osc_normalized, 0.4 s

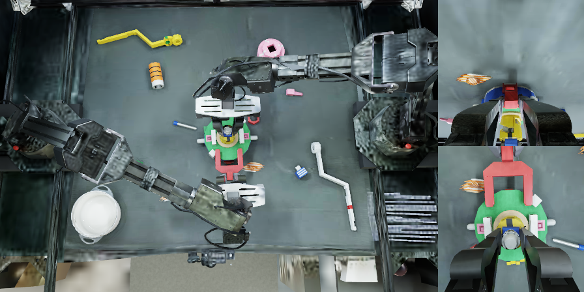R -8 -25 97, -28 -1 -96, 1 100 -1, 21. L -119 -30 67, 50 3 -87, -5 100 0, 15. Camera -264 -1 990, 24 0 -97, -1 -100 0

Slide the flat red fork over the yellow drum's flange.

[0.000, 0.000, 0.000, 0.000, 0.000, 0.000, 1.00, 0.038, 0.003, -0.019, 0.006, -0.003, 0.015, 1.00]
